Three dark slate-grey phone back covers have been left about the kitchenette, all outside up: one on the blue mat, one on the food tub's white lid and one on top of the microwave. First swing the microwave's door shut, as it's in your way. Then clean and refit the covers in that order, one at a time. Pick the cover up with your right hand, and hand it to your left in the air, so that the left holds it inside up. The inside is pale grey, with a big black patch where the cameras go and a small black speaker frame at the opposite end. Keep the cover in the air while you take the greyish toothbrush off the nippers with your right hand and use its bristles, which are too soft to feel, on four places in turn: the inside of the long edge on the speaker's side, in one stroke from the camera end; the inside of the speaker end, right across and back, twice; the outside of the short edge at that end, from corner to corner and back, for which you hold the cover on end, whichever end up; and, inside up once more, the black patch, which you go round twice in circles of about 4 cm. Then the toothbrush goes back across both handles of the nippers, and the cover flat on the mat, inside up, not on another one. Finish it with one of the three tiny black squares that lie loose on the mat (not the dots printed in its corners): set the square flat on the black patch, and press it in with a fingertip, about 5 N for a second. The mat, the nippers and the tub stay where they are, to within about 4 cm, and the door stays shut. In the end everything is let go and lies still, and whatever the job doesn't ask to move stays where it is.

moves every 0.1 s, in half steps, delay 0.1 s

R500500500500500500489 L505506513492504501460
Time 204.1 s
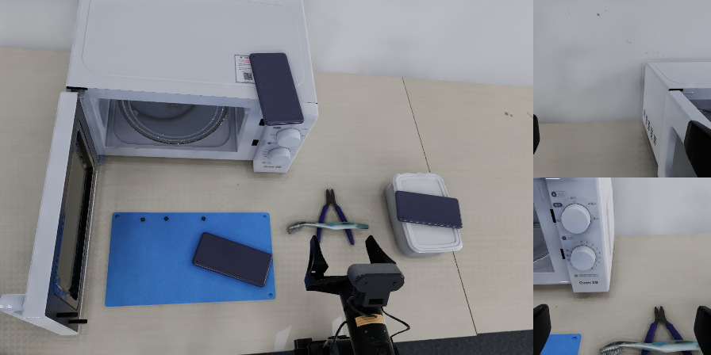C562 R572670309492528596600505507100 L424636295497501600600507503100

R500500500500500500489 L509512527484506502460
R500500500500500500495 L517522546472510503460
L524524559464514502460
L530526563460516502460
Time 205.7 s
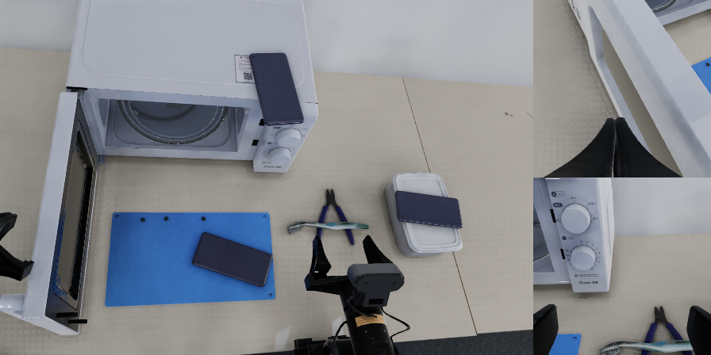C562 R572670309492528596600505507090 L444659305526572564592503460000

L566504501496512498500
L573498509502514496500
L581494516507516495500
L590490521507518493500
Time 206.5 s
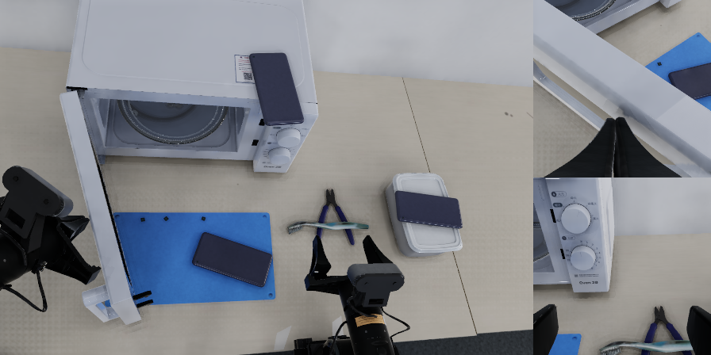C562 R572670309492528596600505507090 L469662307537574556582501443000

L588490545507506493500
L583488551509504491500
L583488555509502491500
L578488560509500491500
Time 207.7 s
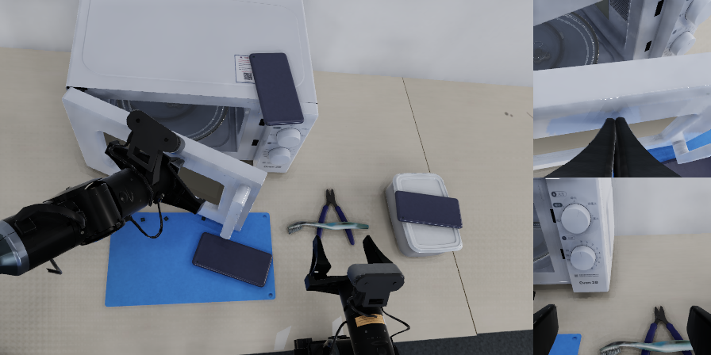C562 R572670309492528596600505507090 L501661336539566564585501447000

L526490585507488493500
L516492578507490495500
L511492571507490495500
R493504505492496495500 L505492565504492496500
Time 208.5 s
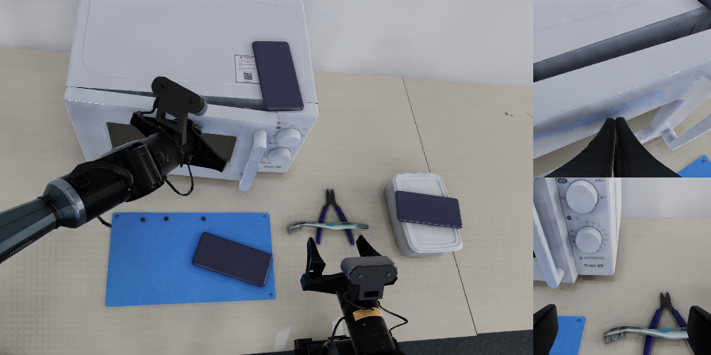C562 R570674310489537592599503511090 L507662352534565568590500456000

R463510528475472473500 L486486555508496497500
R463514526475470473500 L491488533506498497500
R464516522475468473500 L489488533506496497500
R462518516475466473500 L489488529506496497500
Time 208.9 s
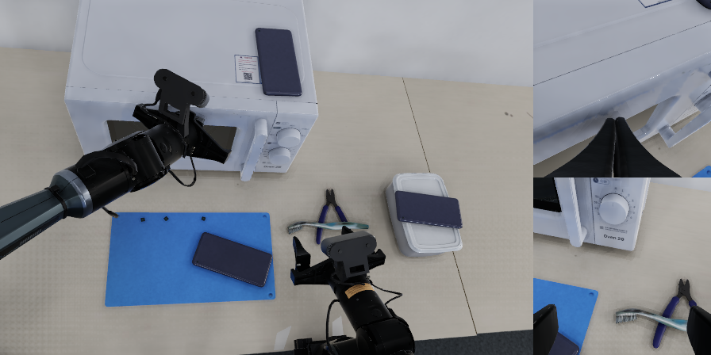C562 R563678313481557580596493527090 L507662356534564569590500456000

R463520510474464475500 L490488523506496497500
R462524502474464477500 L492490503506498497500
R462524496474462479500 L492490483506498499500
R465528490476462479500 L490494459504502500500
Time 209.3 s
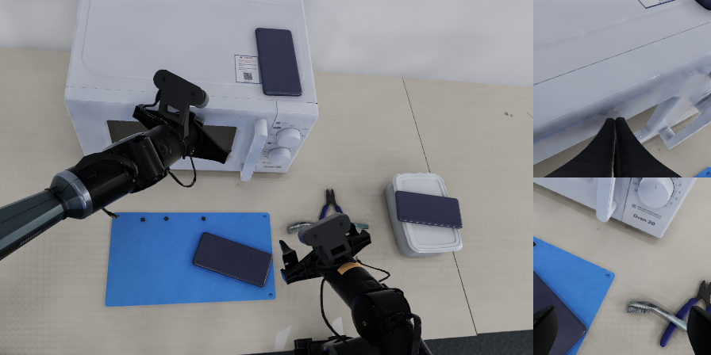C562 R557682314476571566587486547090 L507662356534563570590500457000

R465530486476458479500 L495496435500506500500
R468532483476458479500 L498502421494520501500
R470532483476458479500 L494506419490528503500
R470532483476458481500 L488510420489536505500
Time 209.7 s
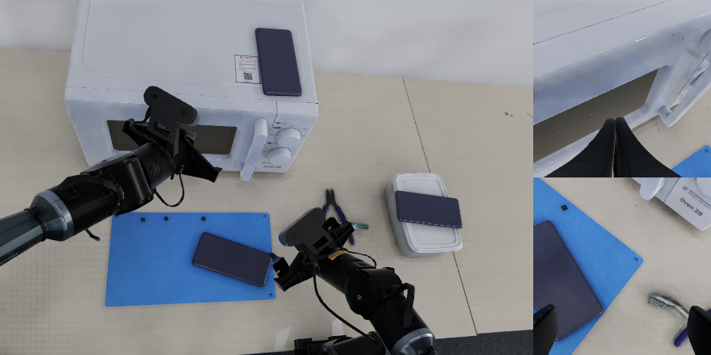C562 R553686312472581552575485564090 L504662348534564569589502454000

R472532483476458483500 L486512424489538505500
R479520488483470488500 L489508451494528501500
R481518488485472490500 L490506459494524499500
R483518488485474490500 L490504461494522499500
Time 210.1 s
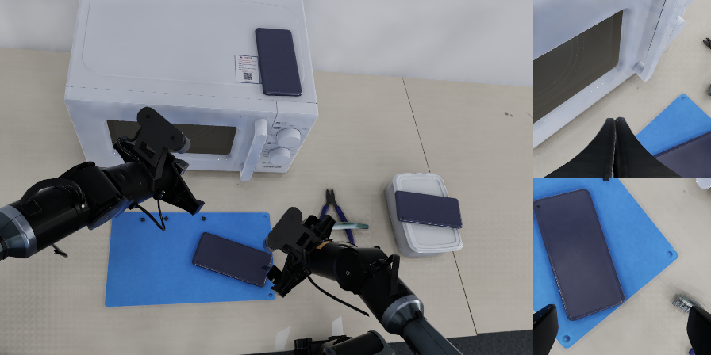C562 R549692309471590533557488582090 L502666334545571555577500436000

R483518490487474491500 L490504461496522500500
R487514493489480493500 L493502469496516500500
R487514493488480495500 L493504473496514500500
R487514493488480495500 L492504477496512500500
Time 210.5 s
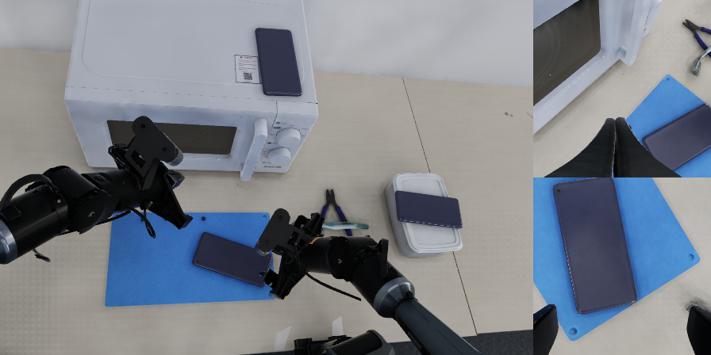C562 R547695308472593523546492588090 L501666329550572548569499428000

R485514490488480495500 L492504477496512500500
R487512491488480495500 L492502477496510500500
R491510493490486495500 L494500483498508500500
R491510493490484495500 L497500490
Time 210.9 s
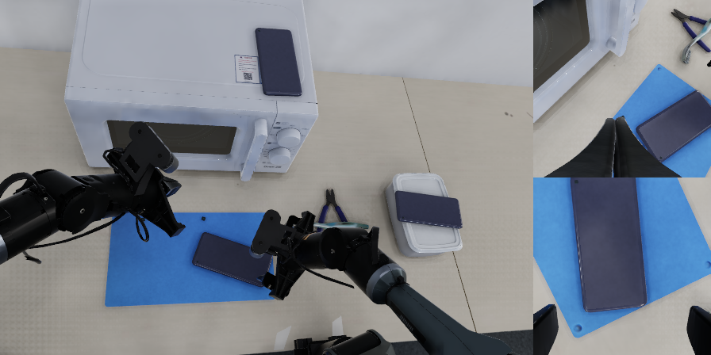C562 R545697306473595515537496593090 L500667326553573543565498424000

R489512491490484495500 L499498494
R491512491490482495500 L498498496
R493508493492486495500 L498498496
R496504496496492498500 L498498496
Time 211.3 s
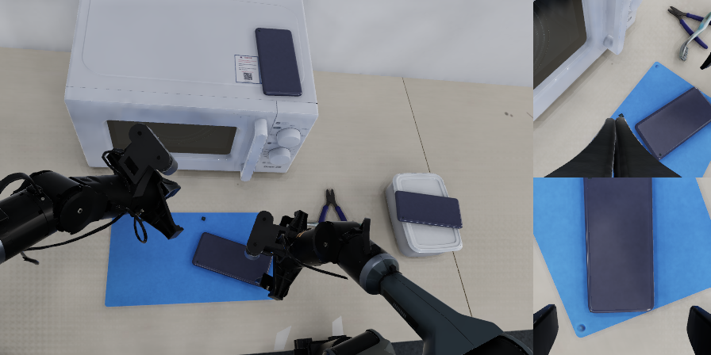C562 R544699306474596510531499595090 L499667325554573543563498423000

L498498496
hold
hold
hold
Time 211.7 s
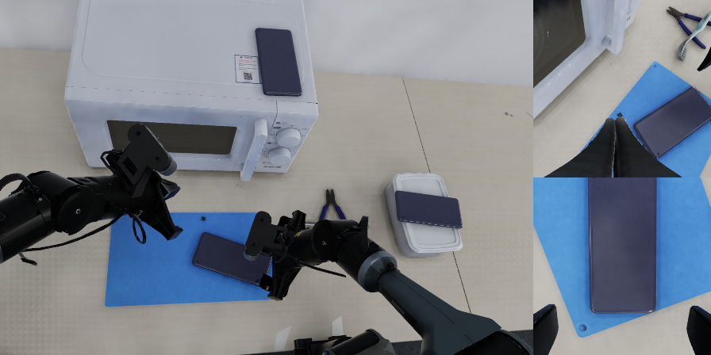C562 R543699305474596509529499596090 L499667325554573542564498423000

hold
hold
hold
hold
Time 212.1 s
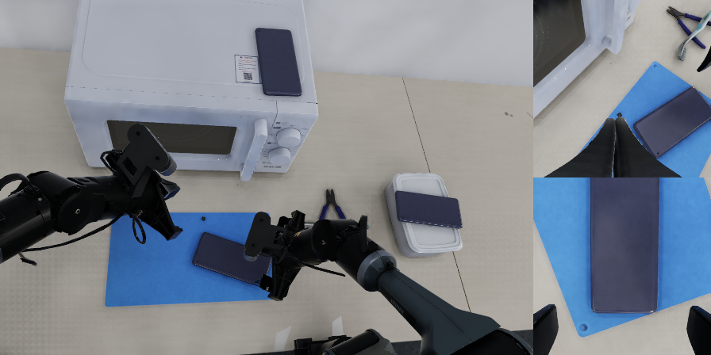C562 R543699305474596508528500596090 L499667325554573542564498423000

hold
R498518502498498500500
R494536501498496500500
R494554503
R491560505
R494556503
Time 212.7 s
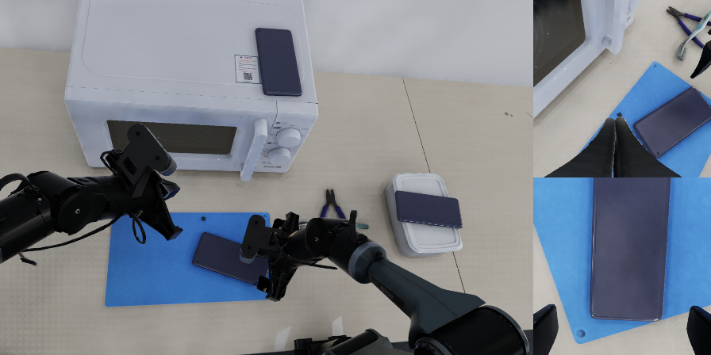C562 R543705305475597505525502597090 L499667325554573542564498423000

R496548504
R500540502
R502534500502502498500
R502528500
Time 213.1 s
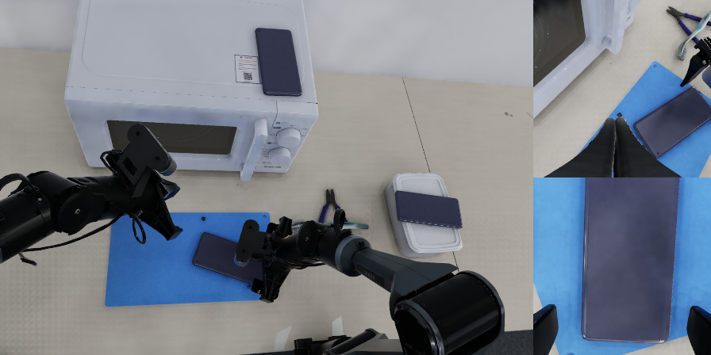C562 R541711306474597505525502597090 L499667325554573542564498423000

R502524500
R504516498
R504516496
R504518496
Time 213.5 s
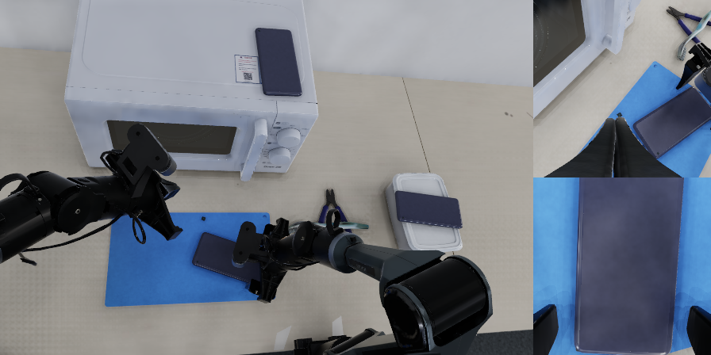C562 R541715306475597505524501597090 L499667325554573542564498423000

R506522497
R506518497
R506512497
R507506495
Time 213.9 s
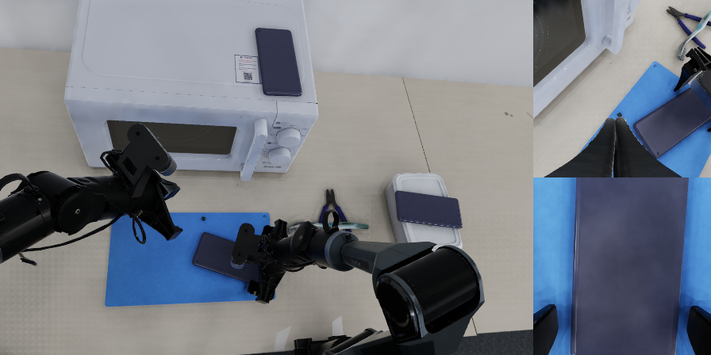C562 R541718306475597505524501597090 L499667325554573542564498423000

R509504495
R509504495
R509504495
R506504497
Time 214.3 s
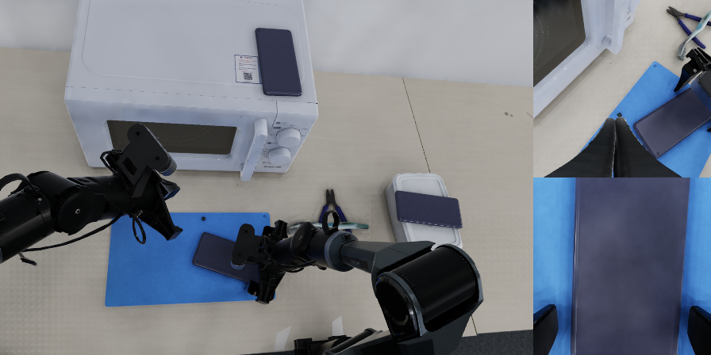C562 R541718306475597505524501597090 L499667325554573542564498423000

R504502498
R504502498
R504502496
R502502496
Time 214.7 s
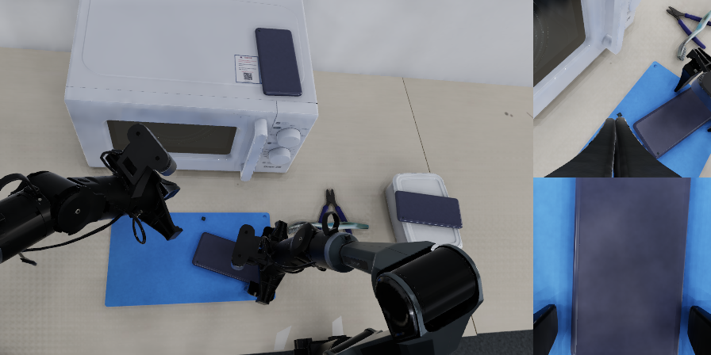C562 R541718306475597506524500597090 L499667325554573542564498423000

hold
R502500498500502498460 L508494501496506500532
R502500500500502500460 L516488500492512499532
R500494498500500500460 L532474497488522497521
R496486500500496500460 L547466497484530494500
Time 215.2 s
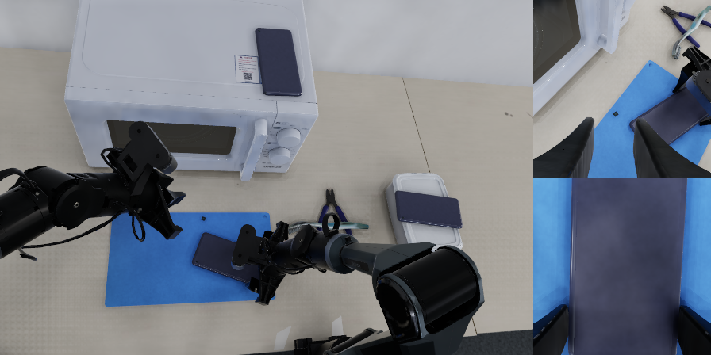C562 R541718306475597507526500596074 L500665324556574538561495421029

R496464502502494500460 L553464493482536494500
R495444508506490499460 L555464492481540492500
R492434515517480496490 L553468491483540490500
R491432525525474492490 L551470491483538490500
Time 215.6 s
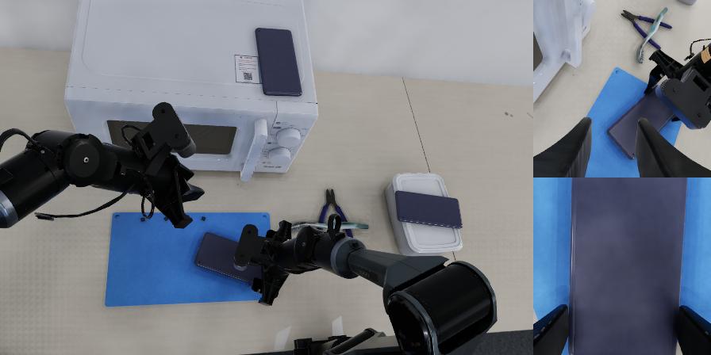C562 R542715305476597507526499597074 L507659324563574523547487413030

R491434531531468491490 L543476492485534492500
R491436533535466490490 L535482493489528493500
R488438535537464490490 L521492494492518495500
R488438535537464490490 L510500497496510498500
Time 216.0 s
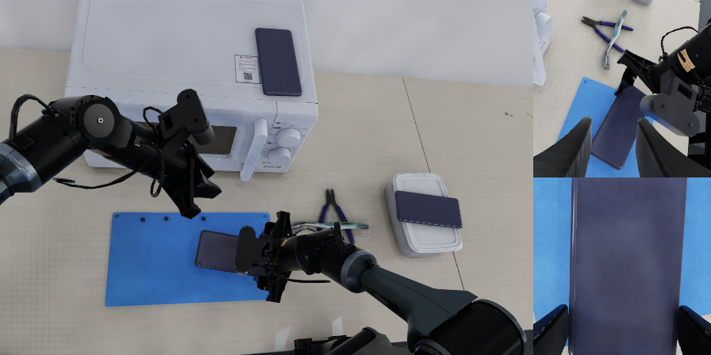C562 R542706308479596517510485598074 L514654323570572504529477407030

R486436537539464490490 L506504501
R486434537539464490490 L506504503
R486434537539466488490 L506504505
R486434537541466488490 L506502503
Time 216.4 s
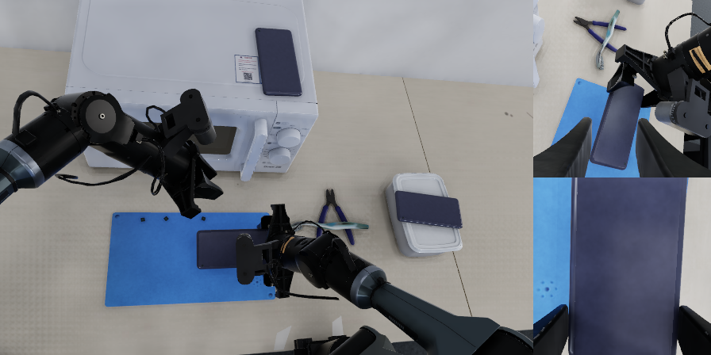C562 R541698312481593533486465592074 L515654322570571501526476406030

R486432535541466488490 L504502502
R486430535541466488490
R487430533541468488490
R487430533541468488490
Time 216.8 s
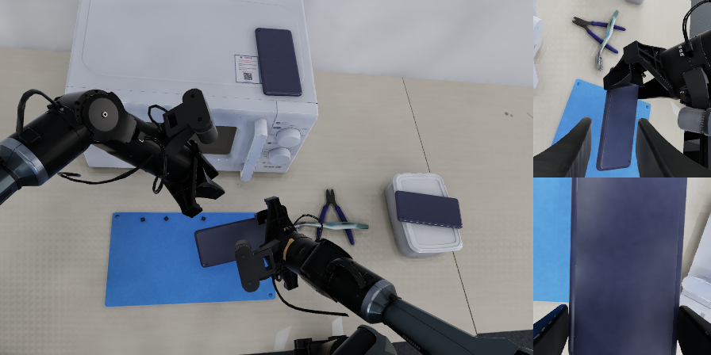C562 R540691315480587545468451581074 L516654322570571500525475406030

R485430533541470488490
R485432531543470488490
R485430529543470490490
R485430527543468490490
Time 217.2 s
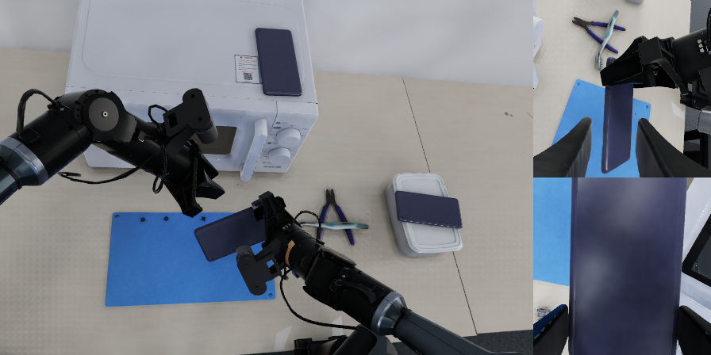C562 R539683319478578558450439562074 L516654322570571500525475406030

R481432524541468488490
R482432522544468486490
R482430522544468486490
R482432518541472488490
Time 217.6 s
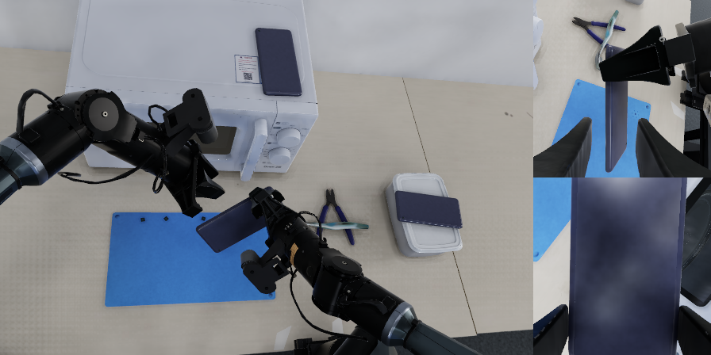C562 R538674323471565571434433535074 L516654322570571500525475406030

R484444514531480493490
R487450513527484495490
R487454511524484496490
R489454509522486496490
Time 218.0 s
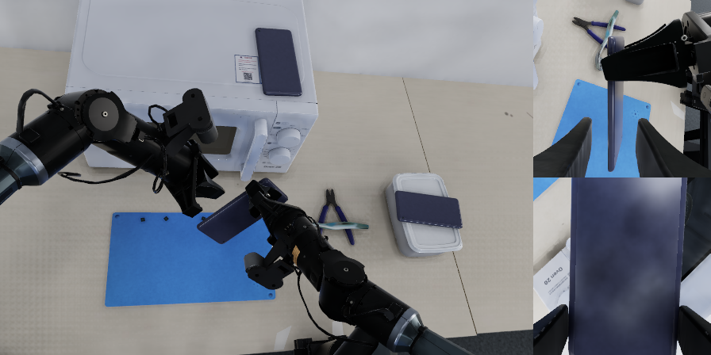C562 R536668325466556576427434516074 L516654322570571500525475406030

R491456509521488496490
R493462509516492498490
R493462509516492498490
R493460509518492498490
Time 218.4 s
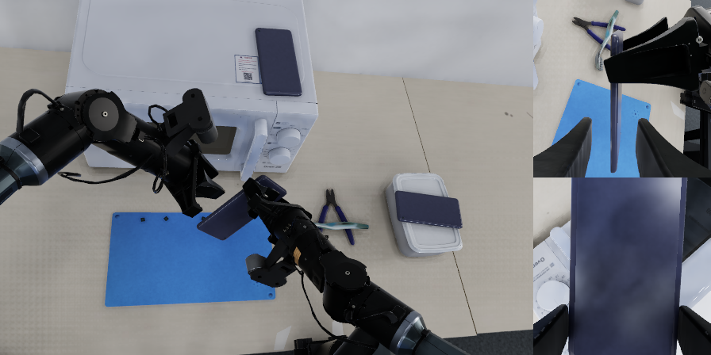C562 R534665326463551577424435506074 L516654322570571500525475406030

R493458509521490496490
R495462508516494500490
R497468506512496501490
R499474506508500503490
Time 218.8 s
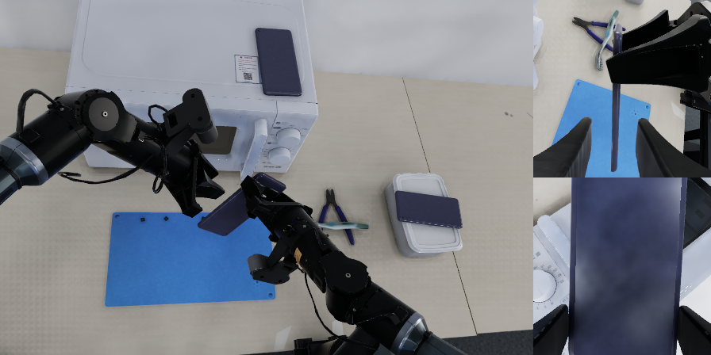C562 R533662326460547579422437498074 L516654322570571500525475406030

R499476506506500503490
R499478506506500503490
R499478506506500503490
R499478506506502505490
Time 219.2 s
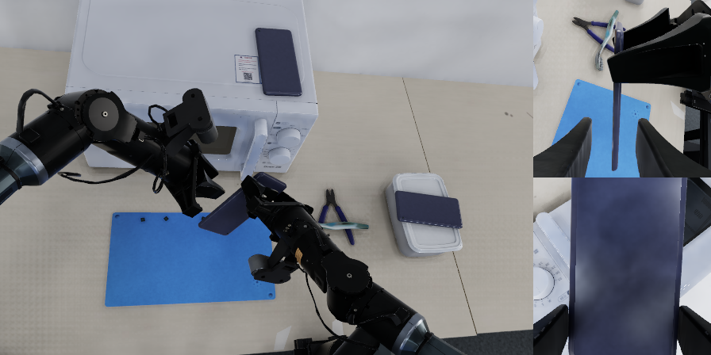C562 R534662326460547579422438497074 L516654322570571500525475406030

R498482504
R498486504
R498490504
R500494502
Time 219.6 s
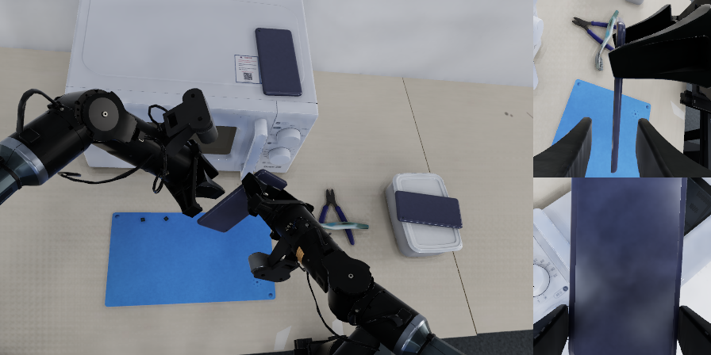C562 R533660327459545580423436497074 L516654322570571500525475406030

hold
hold
hold
L510512497498500498500
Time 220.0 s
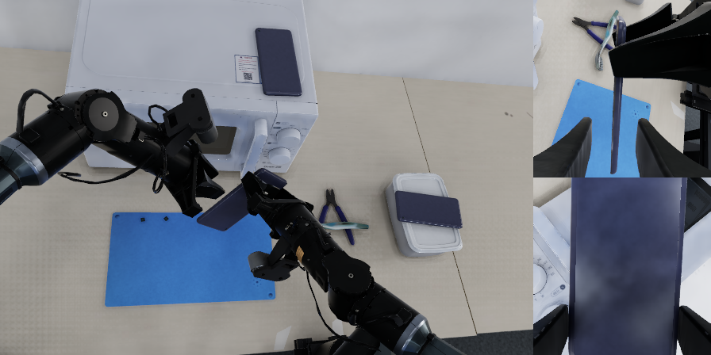C562 R533659327459544580423436496074 L516654322570571500525475406030

L523524494
L531534495
L531536495498498500500
L529532495
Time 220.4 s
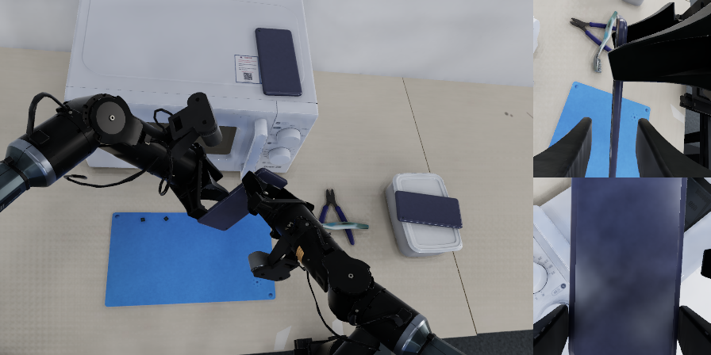C562 R533659327459544580423436496074 L518657322571570499525474407030

L522526496
L518520498
L516518498
L516518498
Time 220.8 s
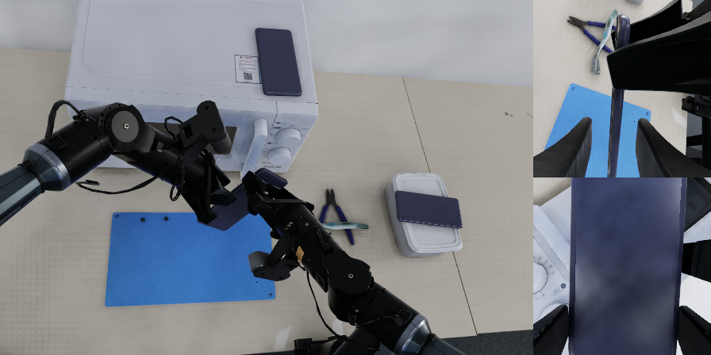C562 R533659327459544580423436496074 L521660322571570499525473407030

L517518496
L517518496
L513514495
L508510497
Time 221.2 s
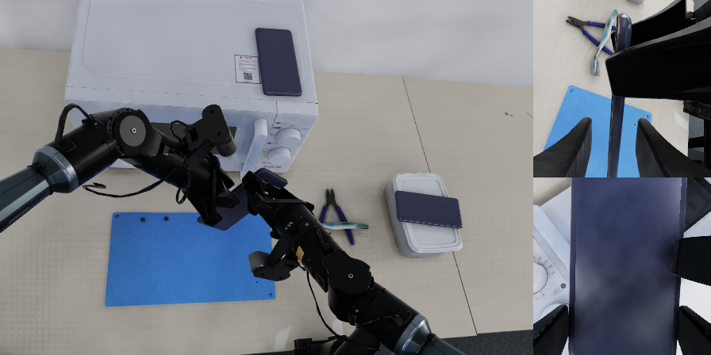C562 R533659327459544580423436496074 L523662322571570499525473407030

L506508497
L504508496
L504506496
L504506496
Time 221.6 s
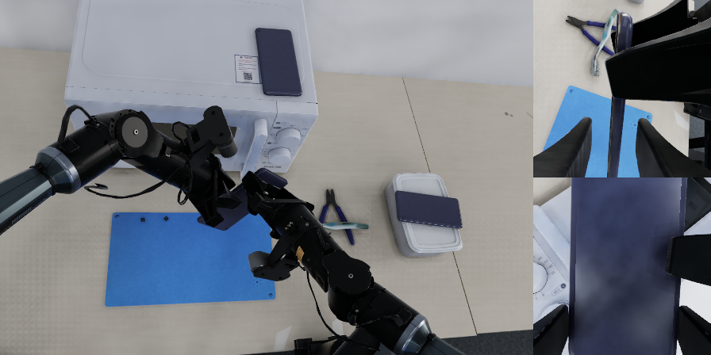C562 R533659327459544580423436496074 L524663322571570499525473407030

L504504496
L502504498
hold
hold
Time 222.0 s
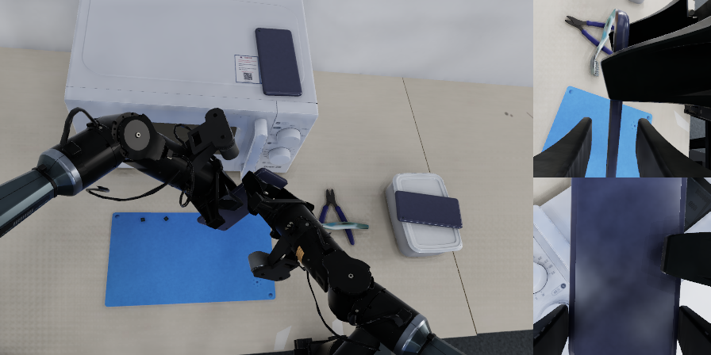C562 R533659327459544580423436496074 L524663322571570499525474407030

hold
hold
L500500500500500498469
L500500500500500498469
L500500500500500500484
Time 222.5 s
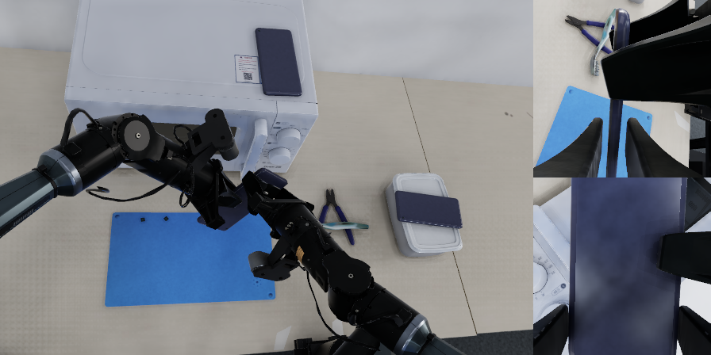C562 R533659327459544580423436496074 L524664322571570500525474407011

L498498500500500500494
L498498500498500500495
L500498498498500500495
L498498498
L498498500
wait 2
R502498496500500500516
R507494493500500500516 L500498500
